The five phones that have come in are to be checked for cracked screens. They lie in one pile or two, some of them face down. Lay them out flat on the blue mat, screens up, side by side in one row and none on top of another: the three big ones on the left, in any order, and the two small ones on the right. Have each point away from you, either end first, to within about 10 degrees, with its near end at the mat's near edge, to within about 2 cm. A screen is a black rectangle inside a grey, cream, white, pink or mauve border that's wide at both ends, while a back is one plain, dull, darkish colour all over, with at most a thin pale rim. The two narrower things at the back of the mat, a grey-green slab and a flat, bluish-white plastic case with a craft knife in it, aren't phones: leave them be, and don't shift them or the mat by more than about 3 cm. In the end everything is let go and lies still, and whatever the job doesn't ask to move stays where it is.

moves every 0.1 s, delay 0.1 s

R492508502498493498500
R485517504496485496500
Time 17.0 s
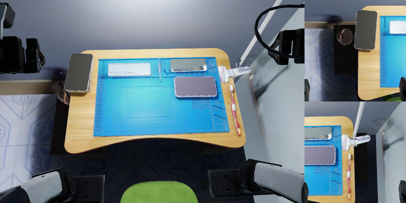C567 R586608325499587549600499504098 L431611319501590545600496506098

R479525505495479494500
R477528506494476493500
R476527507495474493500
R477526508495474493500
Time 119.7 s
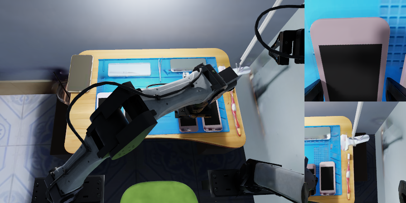C567 R587608325500587549600499503098 L538681311498600503600502506068

L472459513
L462461519
L454469523
L462483515
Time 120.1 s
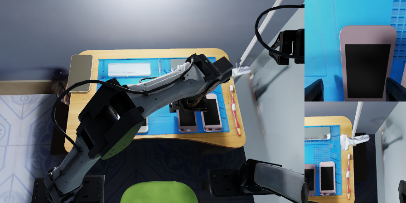C567 R587608325500587549600499503098 L529671316499600504600501508068

L466489513500504500500
L466491514500504500500
L461488516501504499500
L469485517502503498500
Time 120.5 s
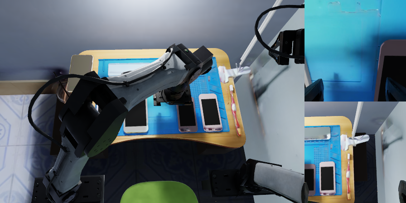C567 R587608325500587549600499503098 L520672318497600501600503508068

L469484518503503497500
L468486518503504497500
L461487518502504498500
L468488516503504498500
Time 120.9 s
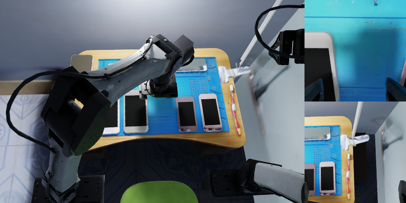C567 R587608325500587549600499503098 L507669324497600501600503508068

L469487517503504498500
L468487516503505498500
L462487518503504498500
L468488516503503498500
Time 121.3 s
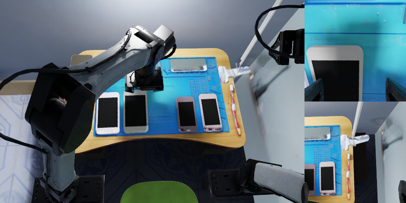C567 R587608325500587549600499503098 L497668329498600501600502507068

L467488516503504499531
L467488516503505499531
L461488517502505499516
L467489514502504499500
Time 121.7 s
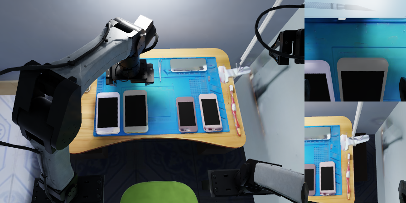C567 R587608325500587549600499503098 L488667334499600502600501507098

L467488513502504499500
L467487513502505499500
L461485515502504499500
L467485513502503499500
